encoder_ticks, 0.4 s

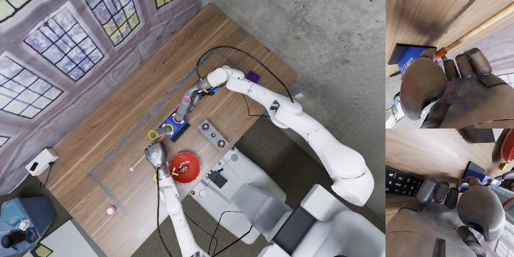R joints -9 -29 -46 -42 2 8 55, 606 -116 48, -48 65 -59, -79 -2 62, 18, tips -45 -147 234, -43 -175 234, -17 -140 135, 2 -140 134, 18 -144 125. L joints 49 35 30 -91 58 0 9, 609 113 53, 47 -24 -85, 88 0 48, 15, tips -56 152 225, -56 177 225, -28 144 137, -6 147 132, 11 152 128. Camera 395 82 1123, 11 -13 -98, -74 -68 0
1948,1722,1529,1565,2074,2140,2668,18,-45,-147,234,-43,-175,234,-17,-140,135,2,-140,134,18,-144,125,2607,2450,2392,1018,2705,2046,2148,15,-56,152,225,-56,177,225,-28,144,137,-6,147,132,11,152,128

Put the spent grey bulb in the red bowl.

1959,1718,1532,1599,2079,2169,2680,0,-45,-147,234,-43,-175,234,-17,-140,135,2,-140,134,18,-144,125,2607,2450,2392,1018,2705,2046,2148,0,-56,152,225,-56,177,225,-28,144,137,-6,147,132,11,152,128
